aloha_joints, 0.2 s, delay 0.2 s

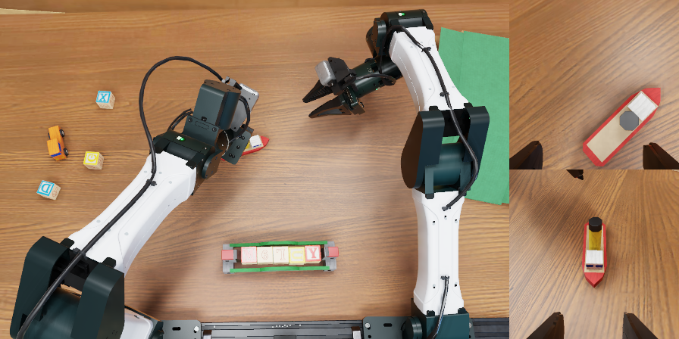R joints 5 150 135 -96 -60 -115, 434 -72 118, -23 85 -47, 96 28 2, 30. L joints -24 93 61 -22 -6 9, 384 91 135, 58 -16 -80, -47 -87 -17, 53. Camera 37 37 882, 33 1 -94, -2 -100 -1
[-0.418, 1.616, 1.058, -0.379, -0.100, 0.158, 0.54, 0.082, 2.618, 2.353, -1.670, -1.053, -2.012, 0.31]

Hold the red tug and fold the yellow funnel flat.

[-0.234, 1.694, 1.118, -0.455, 0.320, 0.571, 0.55, 0.082, 2.618, 2.353, -1.670, -1.053, -2.012, 0.30]
